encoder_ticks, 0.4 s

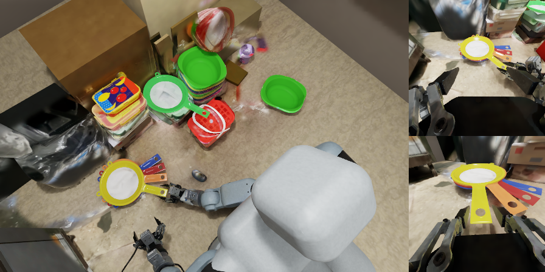R joints -57 90 -32 56 15 7 20, 397 208 60, 72 52 -45, 59 -81 0, 54. L joints 102 -8 7 -117 -57 -30 -36, 297 341 228, 81 -7 -58, -8 -100 0, 101. Camera 107 162 1449, 25 -22 -94, -66 -75 0
1404,3072,1683,2682,2214,2128,2270,54,3211,1957,2125,713,1400,1707,1635,101

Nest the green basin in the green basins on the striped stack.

1351,2960,1664,2901,2226,2040,2316,54,3211,1957,2125,713,1400,1707,1635,101
